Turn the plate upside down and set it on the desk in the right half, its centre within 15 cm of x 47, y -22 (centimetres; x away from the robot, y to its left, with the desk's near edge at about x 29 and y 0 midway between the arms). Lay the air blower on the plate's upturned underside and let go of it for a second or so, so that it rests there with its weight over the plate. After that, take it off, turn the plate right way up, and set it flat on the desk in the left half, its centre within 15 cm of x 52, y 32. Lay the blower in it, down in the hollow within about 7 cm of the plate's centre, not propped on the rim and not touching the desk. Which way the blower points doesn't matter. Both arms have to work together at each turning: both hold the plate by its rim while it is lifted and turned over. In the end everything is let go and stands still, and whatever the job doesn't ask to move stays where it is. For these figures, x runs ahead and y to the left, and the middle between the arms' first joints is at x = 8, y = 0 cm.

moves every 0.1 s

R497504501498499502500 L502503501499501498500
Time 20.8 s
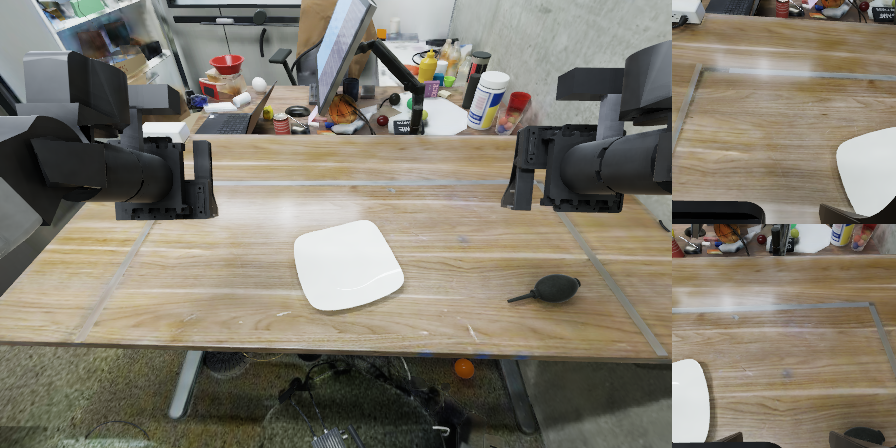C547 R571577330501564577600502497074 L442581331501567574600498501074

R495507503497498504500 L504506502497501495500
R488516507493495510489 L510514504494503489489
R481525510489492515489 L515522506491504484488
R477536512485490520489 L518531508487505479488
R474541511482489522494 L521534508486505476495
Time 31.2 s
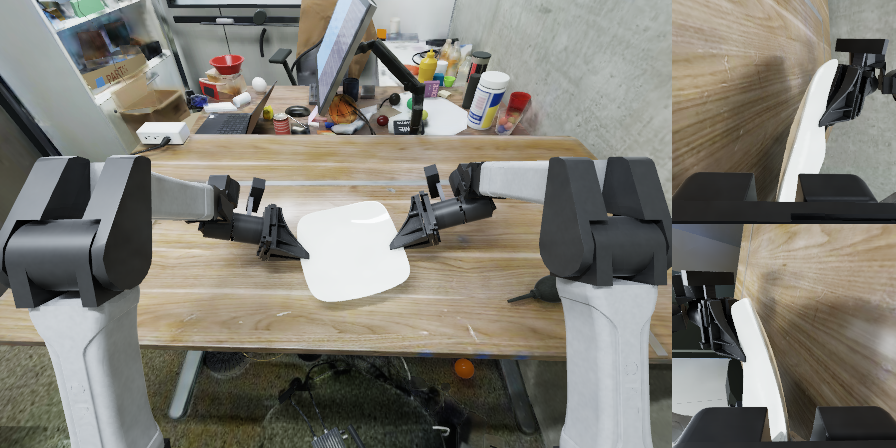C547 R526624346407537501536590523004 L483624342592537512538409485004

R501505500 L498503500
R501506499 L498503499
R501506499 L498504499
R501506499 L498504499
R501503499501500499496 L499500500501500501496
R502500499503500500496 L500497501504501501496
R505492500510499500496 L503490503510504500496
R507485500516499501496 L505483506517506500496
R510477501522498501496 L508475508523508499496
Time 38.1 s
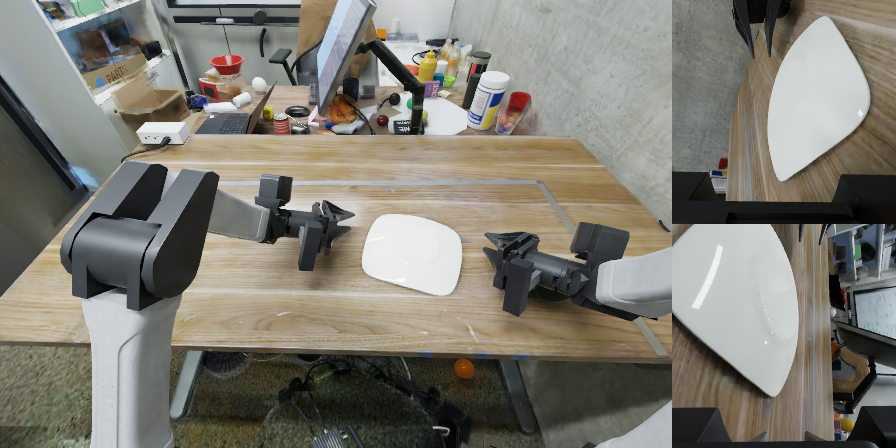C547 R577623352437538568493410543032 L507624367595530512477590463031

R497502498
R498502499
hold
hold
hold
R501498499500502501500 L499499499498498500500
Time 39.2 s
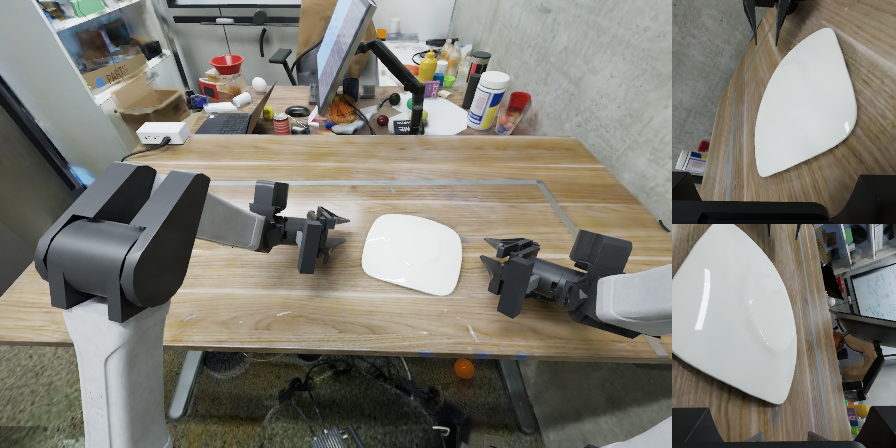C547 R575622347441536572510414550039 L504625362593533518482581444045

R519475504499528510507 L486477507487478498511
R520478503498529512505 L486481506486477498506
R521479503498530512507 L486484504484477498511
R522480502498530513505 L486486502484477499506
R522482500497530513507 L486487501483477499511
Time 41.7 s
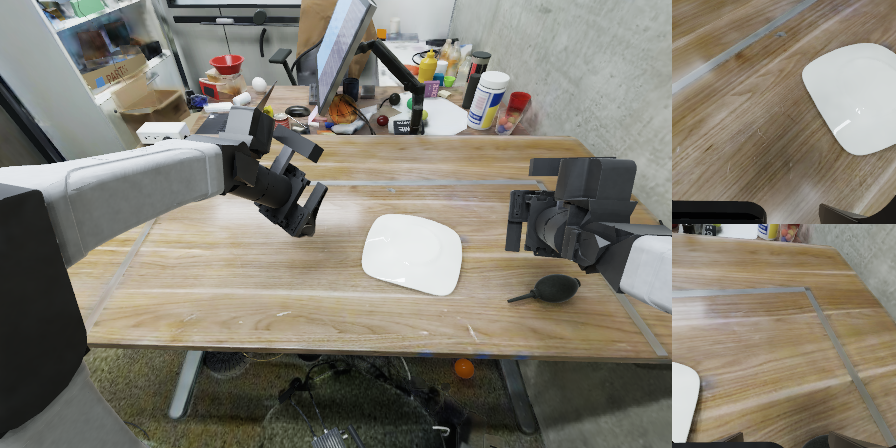C547 R591605335538557573592480467073 L480609351548574547572498430074

R514512483489529514500 L496497507499496501500
R514511483490529513500 L496497508500497500500
R515511483490529513500 L497498508
R517511483490530513500 L497504504
R516511483490529513500 L499506502
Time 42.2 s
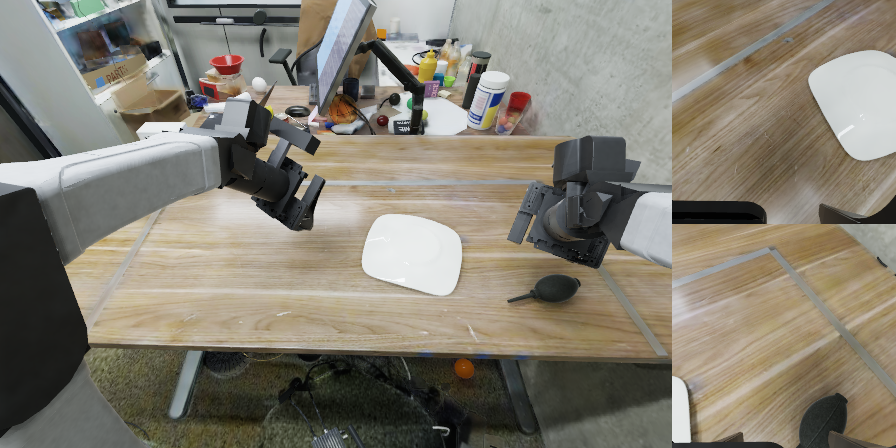C547 R592608331545571555581493442073 L479607353547574549573498432074

R515511483490529513500 L500506500
R514511483491528513500 L501503500
R513511483491528513500
R512512483491528513500
R510513485491527514500
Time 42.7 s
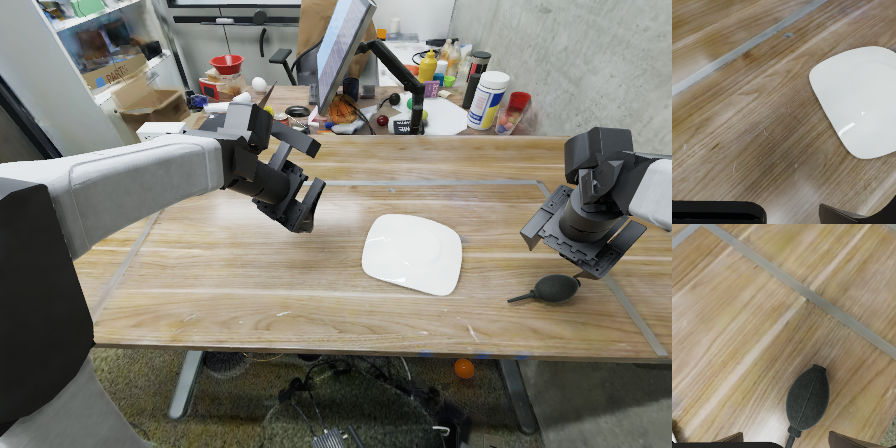C547 R596610326546582534559500419073 L479608353547575548574497432074

R508513487491525513500
R506510489493519511500
R504510491494516510500
R504509492495515509500
R505510494495516510500
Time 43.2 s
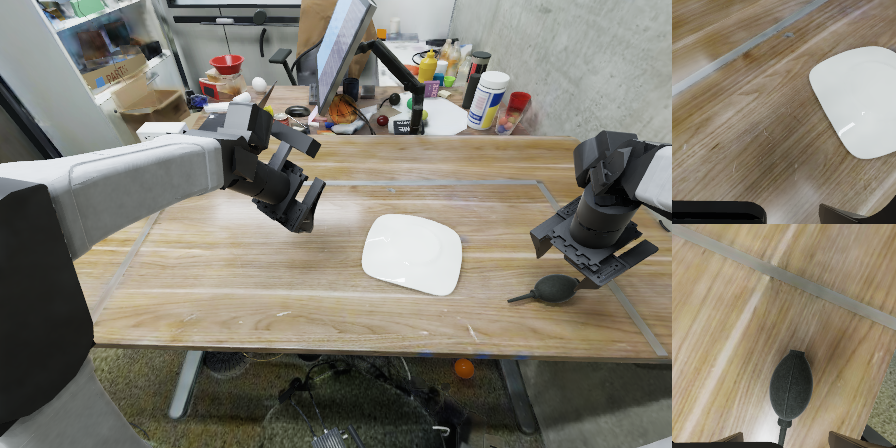C547 R597613323541589519539501408073 L479608353547575548574497432074

R505509496495514509500
R505508496496512508500
R504506498497508505500
R503504499497505503500
R503503501497503502500
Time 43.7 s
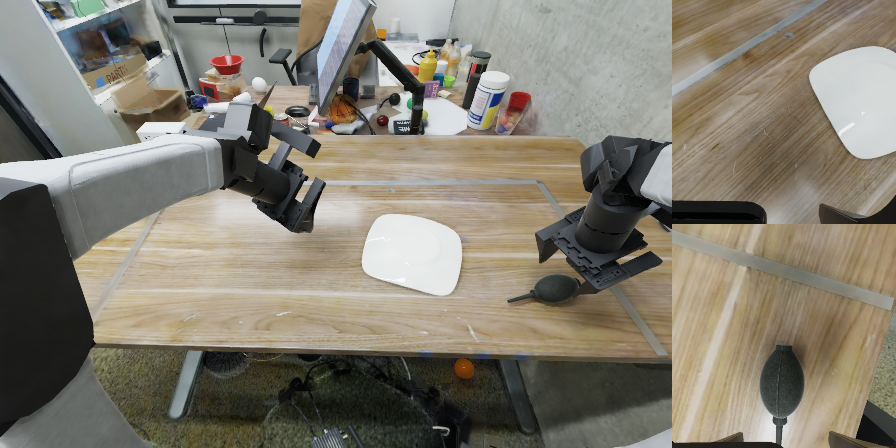C547 R597615321536592512529501404073 L479608353547575548574497432074

R504503502498502501500
R505503502
R505503502
R505502502
R503501501
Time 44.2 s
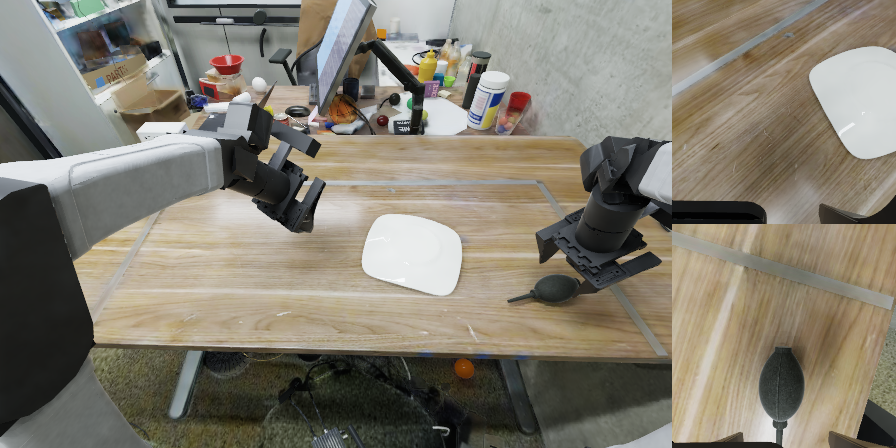C547 R598616321536593510528500404073 L479608353547575548574497432074

hold
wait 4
R502505502500501501500
R504510502
R508523505499502503500
R512533508499503504500
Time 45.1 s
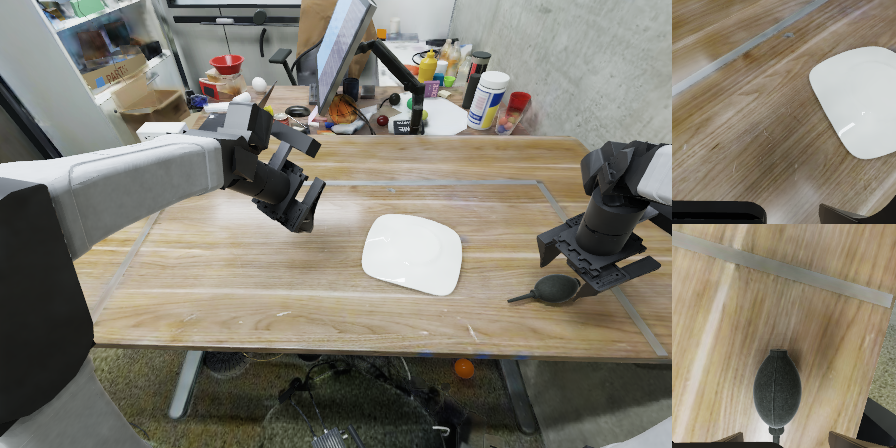C547 R599619321534594506526497403073 L479608353547575548574497432074

R514540511501502504500
R514541513503502504500
R510533512504500502500
R507526511504499501500
R504517509504497500500
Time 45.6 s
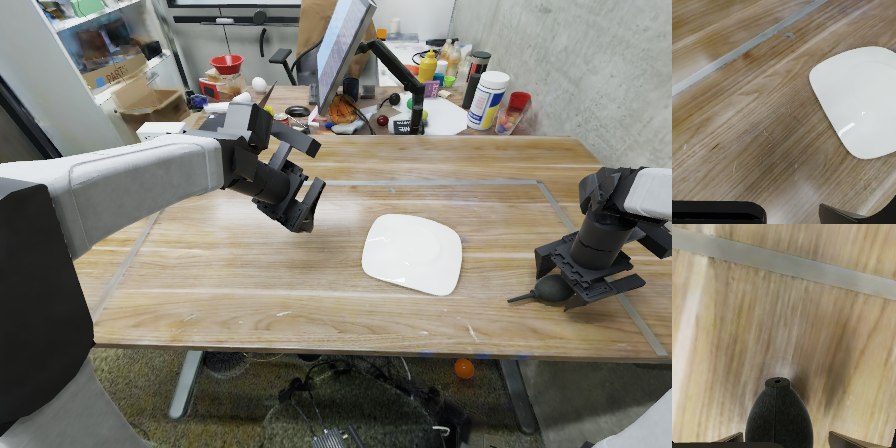C547 R603631322529596503521497402073 L479608353547575548574497432074

R503512507504497499500
R502509504503497499495
R501508502502497499495
R501507501501497499494
R501507501501497499494
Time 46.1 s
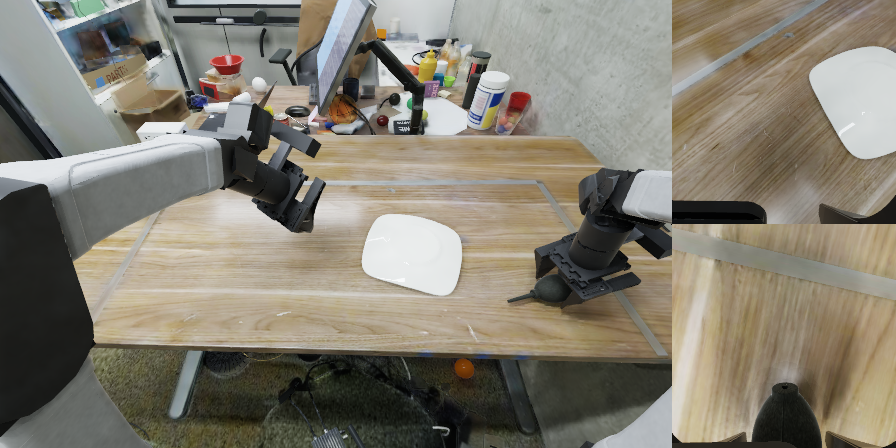C547 R604632324529595505521499402063 L479608353547575548574497432074

R501507501501497499494
R501506500501498500494
R501504501501499500494
R501502501501499500494
R501501501500500500494
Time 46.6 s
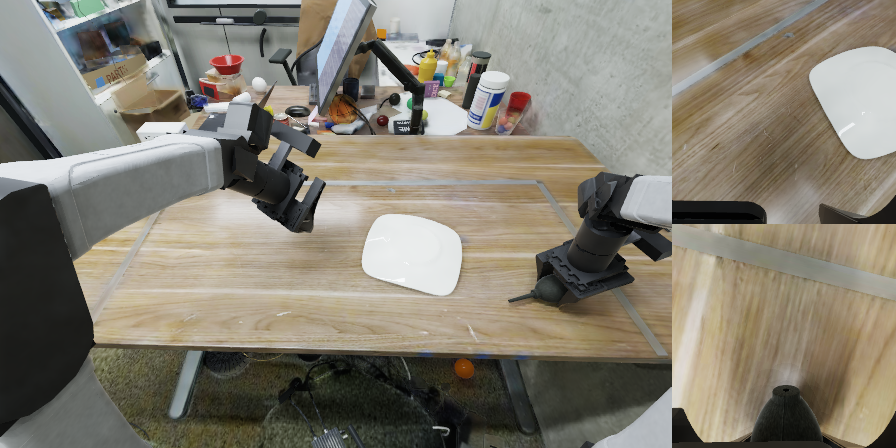C547 R604634324529595507523500403052 L479608353547575548574497432074

R500500500500500500494
R500500500500500500494
R500500500500500500494
R500500500500500500495
R500500500500500500494
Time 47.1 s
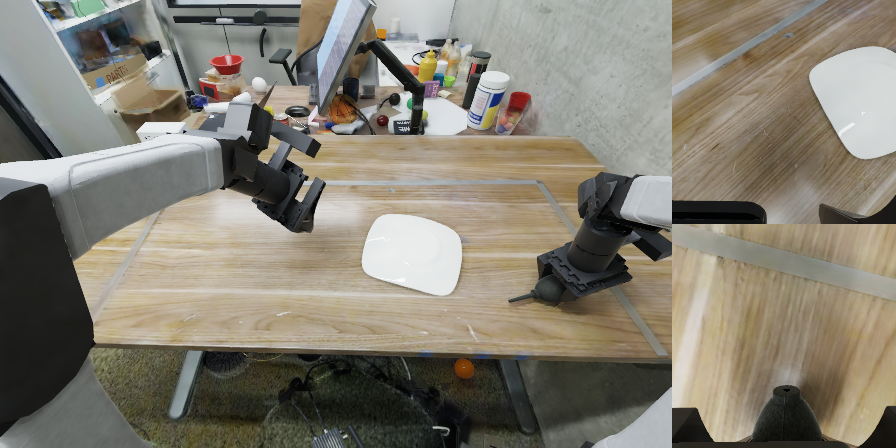C547 R604634324529595507523500403044 L479608353547575548574497432074

R500500500500500500495
R500500500500500500495
R500500500500500500507
hold
R500495500
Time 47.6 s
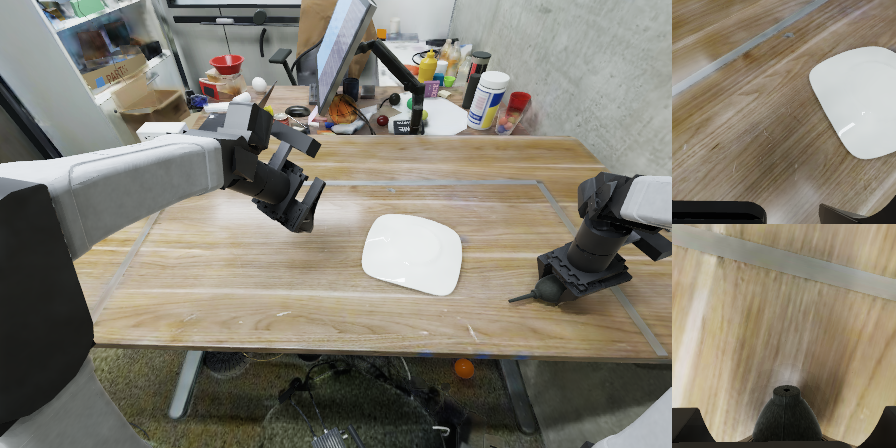C547 R604634324529595507523500403043 L479608353547575548574497432074

R500490500
R500477500
R500463500
R500458500
R499457499
R497467494
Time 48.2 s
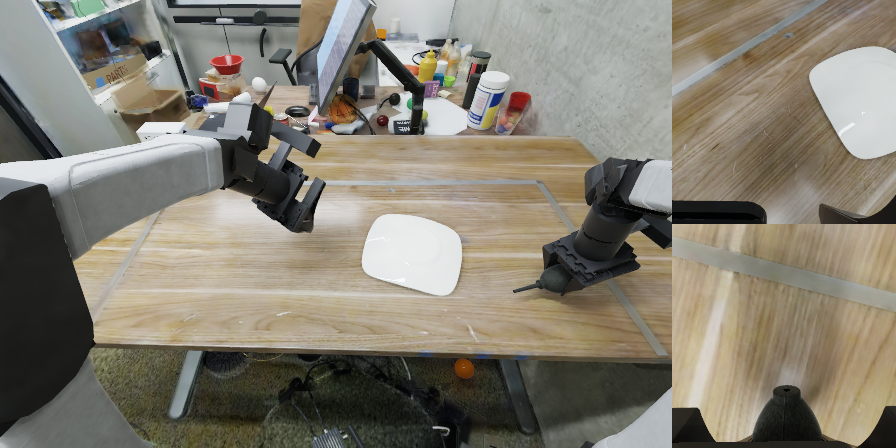C547 R605628326530595507523500403043 L479608353547575548574497432074

R496473492
R497477493
R498478495
R499478497
R499478498
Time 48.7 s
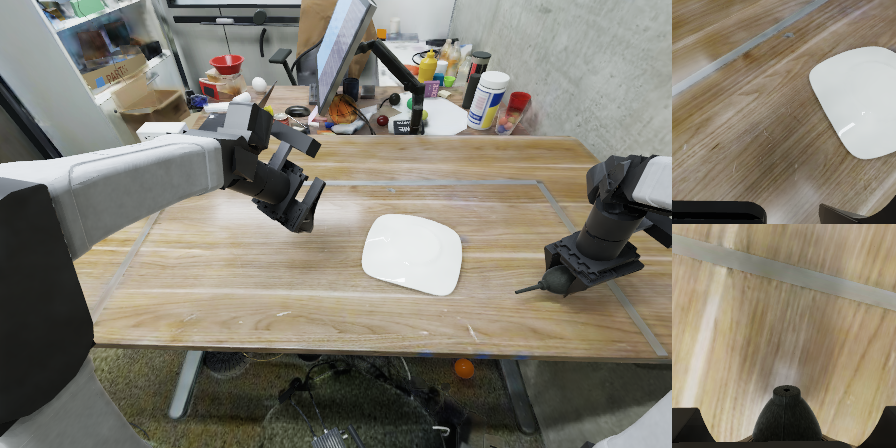C547 R604627324529596505523498403043 L479608353547575548574497432074

R499480499
R500486500
R499495499
R499502498
R499504498
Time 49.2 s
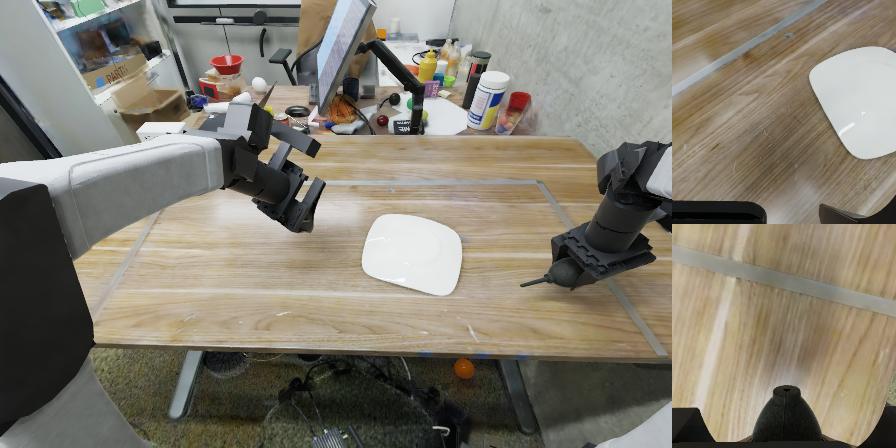C547 R604621324530595507523500403043 L479608353547575548574497432074

R499504499
R500504500
R500504500
R500503500
R500504500
R500503500
R500503500
R500503500
R493501503499498500500
R486498506499496500500
R474495512499491500500
R464491517499487500500
R462489520500487500500
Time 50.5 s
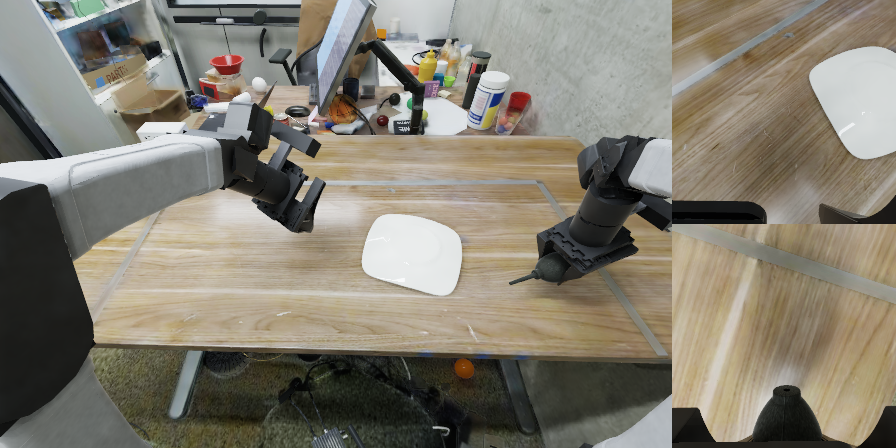C547 R597619328529595510532500405043 L479608353547575548574497432074

R462489520499486500500
R462492518498486500500
R460493517497486500500
R470496511497489500500
R470497511498489500500
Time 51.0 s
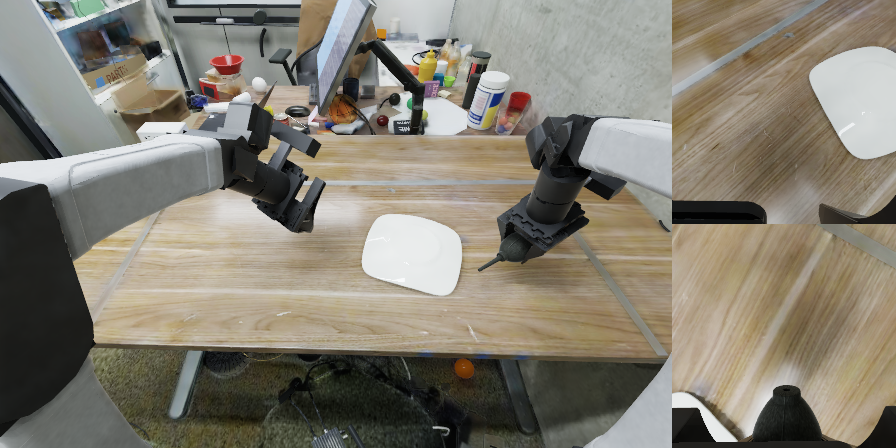C547 R582615336527595516548501412043 L479608353547575548574497432074

R468497512498488500500
R462497516498486500500
R468497513498488500500
R467499513498487500500
R466500512497487500500
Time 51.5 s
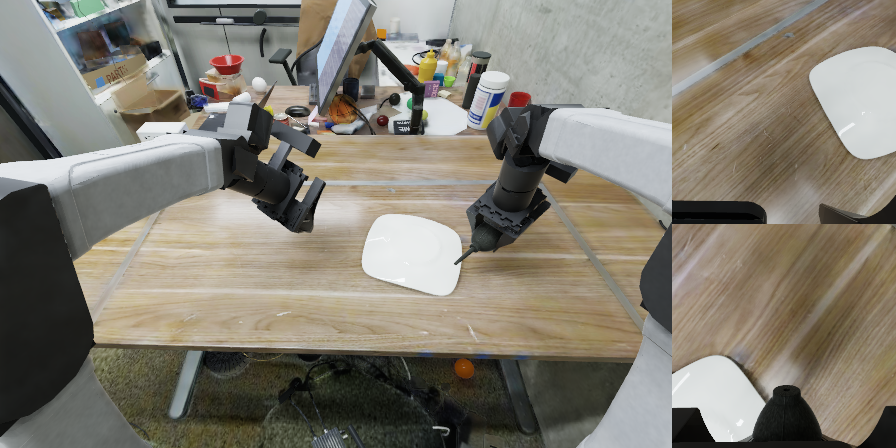C547 R570614342524595520561501421043 L479608353547575548574497432074

R462501516497485499500
R469501512498488500500
R467502511498487500500
R466503511498487500500
R461504517498485499500
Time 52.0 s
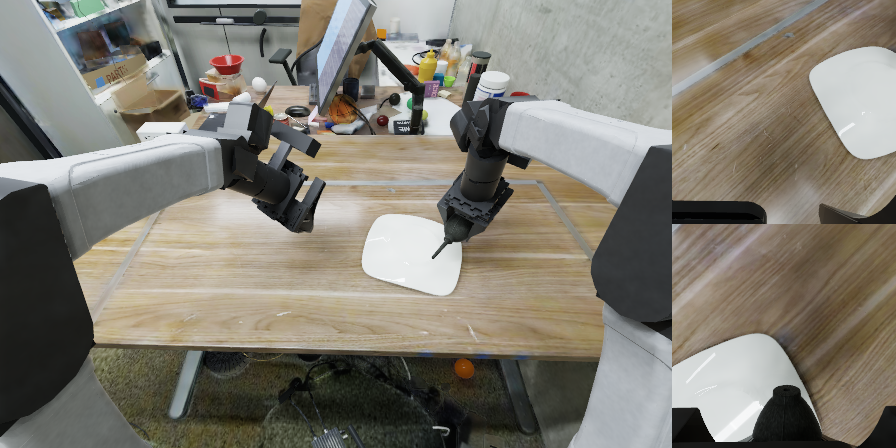C547 R558614348521595524573501432043 L479608353547575548574497432074

R469504512498488499500
R467508511498487499500
R468512510497487499500
R474511510498489499500
R481517506498492500500
